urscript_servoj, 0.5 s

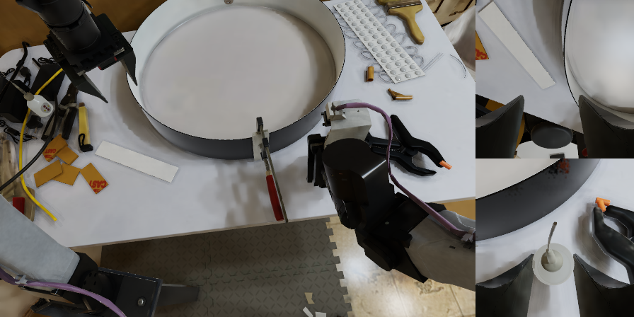R joints 47 95 35 29 28 15, 324 -70 52, 87 23 -44, 26 -96 1, 41. L joints 1 106 105 -82 -8 -45, 346 320 176, 12 15 -98, 73 -68 -1, 59. Camera 58 5 560, 41 16 -90, 18 -98 -9
servoj([0.8164, 1.6513, 0.6119, 0.5113, 0.4939, 0.2612]) # right
rq_move(136) # right
servoj([0.0224, 1.8504, 1.8305, -1.4232, -0.1439, -0.7884]) # left
rq_move(83) # left

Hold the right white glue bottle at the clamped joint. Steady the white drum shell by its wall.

servoj([0.8274, 1.6817, 0.5729, 0.5690, 0.5183, 0.2699]) # right
rq_move(255) # right
servoj([0.0229, 1.8493, 1.8305, -1.4232, -0.1439, -0.7885]) # left
rq_move(80) # left
